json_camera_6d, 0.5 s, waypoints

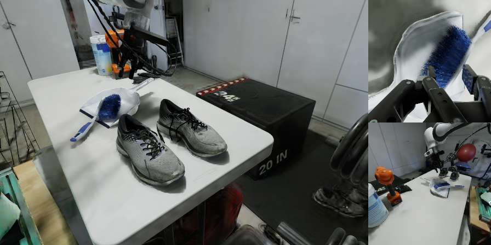R -222 -181 837, -27 93 26, -71 -1 -70, 41. Camera 436, -3 -85 -53
{"arm": {"position": [-0.222, -0.181, 0.837], "rotation": [0.649, 0.370, -0.665, -0.713, -0.012, -0.701], "gripper": 0.041}}

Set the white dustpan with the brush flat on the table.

{"arm": {"position": [-0.224, -0.177, 0.835], "rotation": [0.660, 0.388, -0.643, -0.699, 0.006, -0.715], "gripper": 0.042}}
